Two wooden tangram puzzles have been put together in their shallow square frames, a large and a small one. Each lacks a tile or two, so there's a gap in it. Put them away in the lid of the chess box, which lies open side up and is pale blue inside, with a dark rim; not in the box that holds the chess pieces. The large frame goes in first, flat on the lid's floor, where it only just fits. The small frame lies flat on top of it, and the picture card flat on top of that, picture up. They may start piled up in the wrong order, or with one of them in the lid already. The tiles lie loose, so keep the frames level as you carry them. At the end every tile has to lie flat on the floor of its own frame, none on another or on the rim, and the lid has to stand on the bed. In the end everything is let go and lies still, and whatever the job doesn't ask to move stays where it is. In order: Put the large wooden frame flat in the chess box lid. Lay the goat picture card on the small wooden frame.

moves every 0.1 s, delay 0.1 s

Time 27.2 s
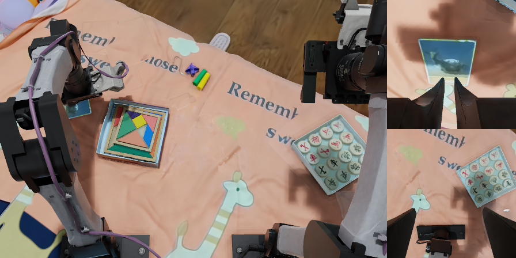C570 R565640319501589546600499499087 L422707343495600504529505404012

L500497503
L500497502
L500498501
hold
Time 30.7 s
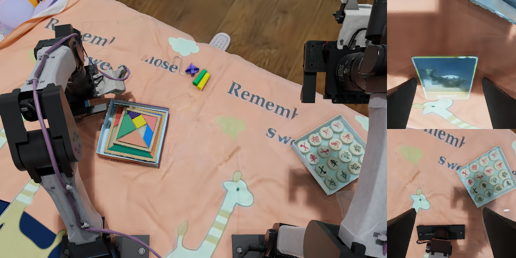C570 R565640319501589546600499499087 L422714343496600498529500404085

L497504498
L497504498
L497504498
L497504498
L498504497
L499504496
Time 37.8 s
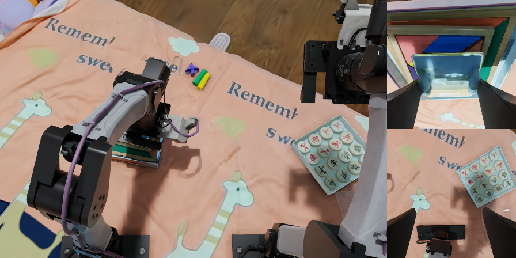C570 R565640319501589546600499499087 L464708324494600501480500402069

L507494503506502500500
L506493503505501500500
L504491504505501500500
L504490505505501500500
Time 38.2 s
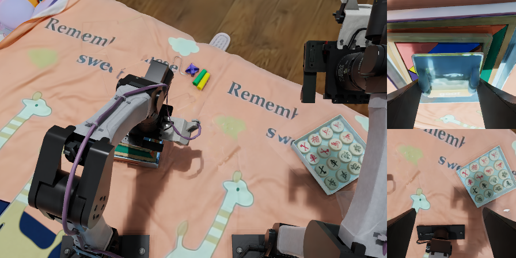C570 R565640319501589546600499499087 L466710324494600501479500402069

L504490505505501500500
L504490505505501500500
L504490505505501500500
L503490505505501499500
L502490504505500499500
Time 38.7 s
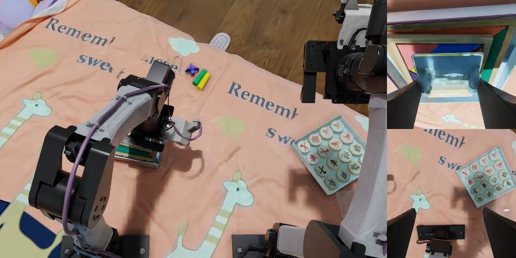C570 R565640319501589546600499499087 L466709324493600502478501402069

L501491503504500499500
L501495501
hold
hold
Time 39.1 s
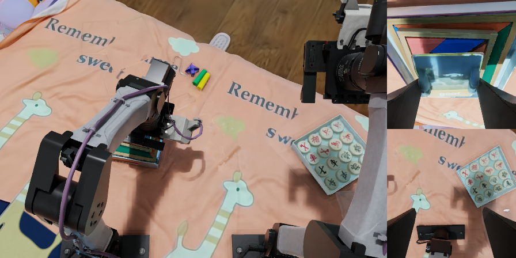C570 R565640319501589546600499499087 L466707325494600506478505403069

hold
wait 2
L501502501
L501505501499500500500
L501506501
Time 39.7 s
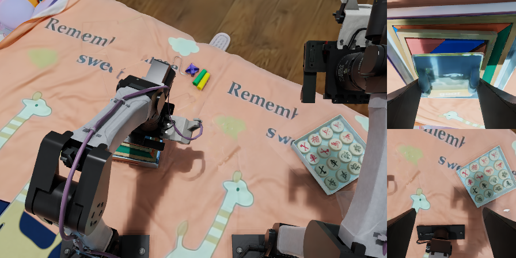C570 R565640319501589546600499499087 L467707326494600507478505403069

L501508500
L502511501497501500500
L501511500497501500500
L500514499496501501500
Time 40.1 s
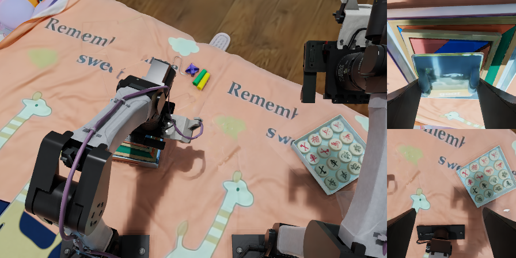C570 R565640319501589546600499499087 L467707326495600508478507403069

L499516498495501502500
L499518497494501502500
L499516497495501502500
L499513498496501501500
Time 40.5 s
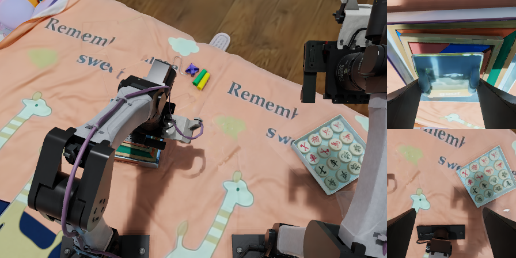C570 R565640319501589546600499499087 L467709327494600507478505403069

L499511498496501501500
L499511497496501501500
L499511497496501501500
L499511497496501502500
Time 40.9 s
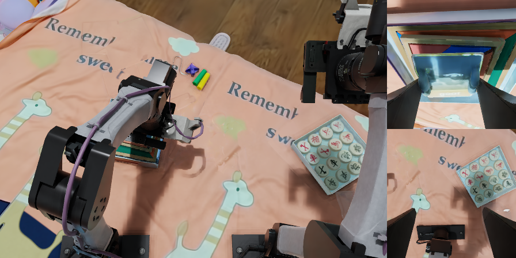C570 R565640319501589546600499499087 L467710327494600507478505403069

L499509498496501501500
L500505499
hold
L500500500500500500500
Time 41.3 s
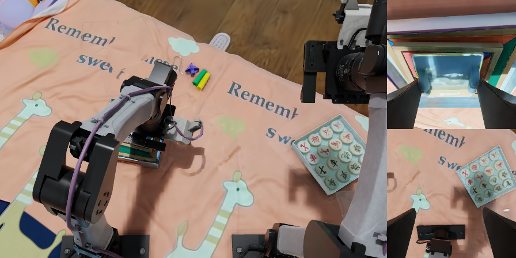C570 R565640319501589546600499499087 L467712326493600504478502403069

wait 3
L500500500500500500514
L500500500500500500509
hold
hold
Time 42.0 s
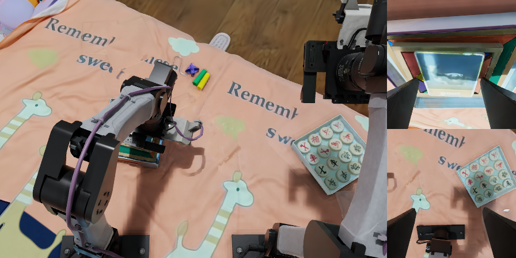C570 R565640319501589546600499499087 L467712326493600504477502403080

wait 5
L501492503503500499500
L502484505506500498500
L502472505506500497500
L501461505507500496500
L489458506505497496500
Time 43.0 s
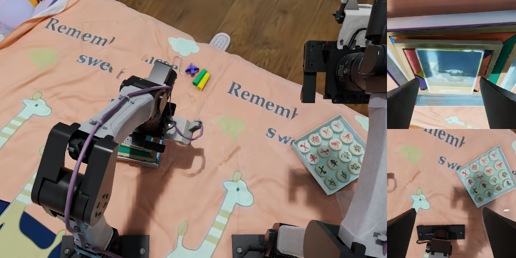C570 R565640319501589546600499499087 L467710325493600504477503403079

L479459509504495495500
L470464509503494495500
L466469508504494495500
L465472508504495496500
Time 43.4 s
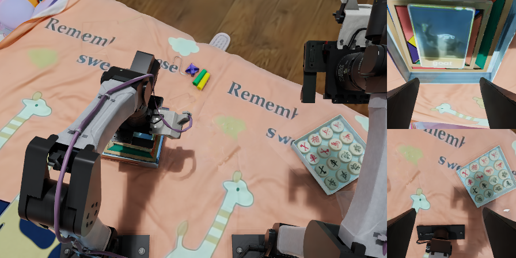C570 R565640319501589546600499499087 L459702325495600502484501401079

L462473507504495497500
L472477507505497497500
L472477507506497498500
L468475506505496498500
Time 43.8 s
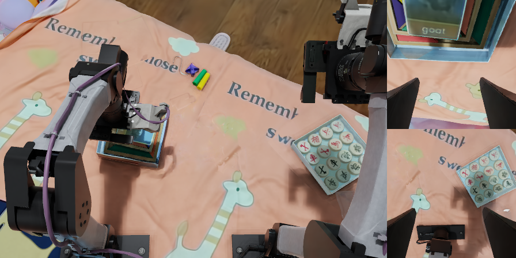C570 R565640319501589546600499499087 L447698324496600500491500400079

L461473506505494498500
L470476507506496498500
L470479506504496498500
L467481504502496498500
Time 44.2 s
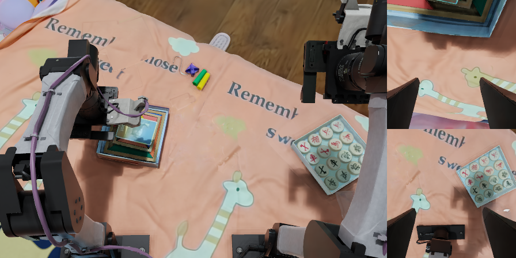C570 R565640319501589546600499499087 L436695323497600499499499400079

L461482505502494499500
L470488505502496499500
L475491504501497499500
L478490504501498499500
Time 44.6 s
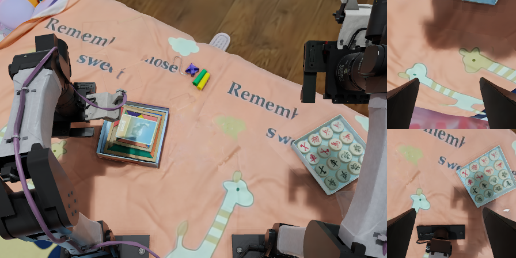C570 R565640319501589546600499499087 L425691323498600499506499400079

L478489505502498499500
L481490504502498499500
L484491504
L487491504501498499500
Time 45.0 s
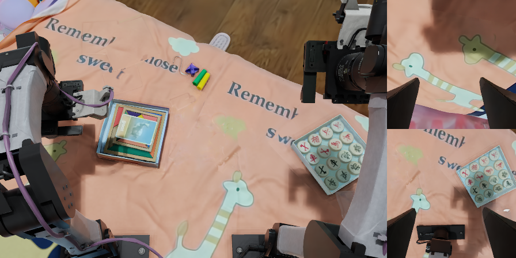C570 R565640319501589546600499499087 L419690322499600498509498400079

L488492504
L489492504
L489492503502498499500
L489492503
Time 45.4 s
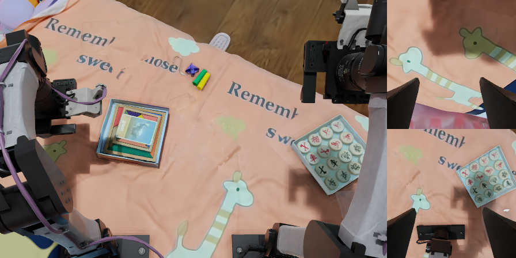C570 R565640319501589546600499499087 L415689322499600497511497401079

L491493503
L494494503
L496494503
L497494503
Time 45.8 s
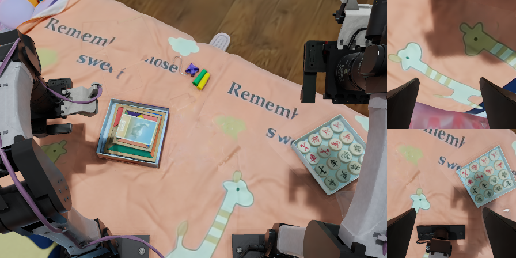C570 R565640319501589546600499499087 L414688322500600498512498401079

L497494503
L497496502
L499498501
hold
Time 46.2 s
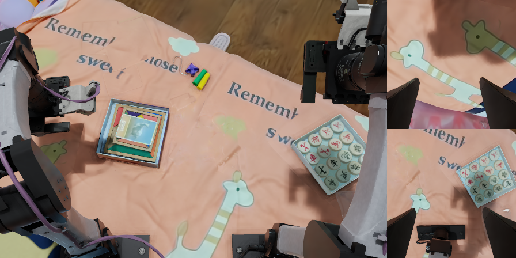C570 R565640319501589546600499499087 L413687323500600499512499401079

hold
hold
hold
hold
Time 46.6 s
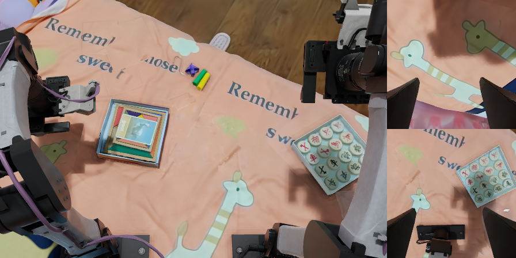C570 R565640319501589546600499499087 L413687323500600499512499401079

hold
hold
hold
hold
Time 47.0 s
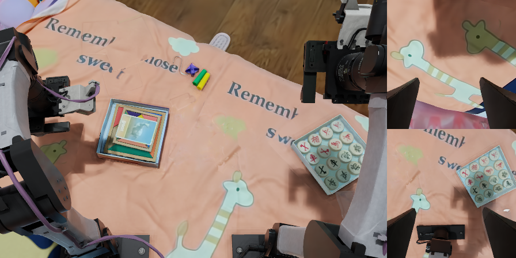C570 R565640319501589546600499499087 L413687323500600499512499401079

hold
hold
hold
hold
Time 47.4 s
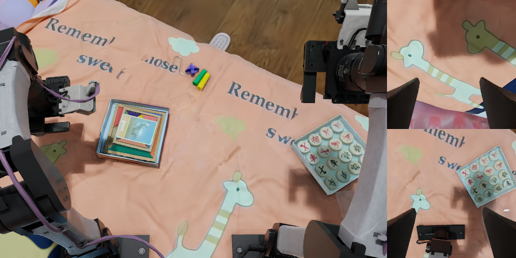C570 R565640319501589546600499499087 L413687323500600499512499401079

done
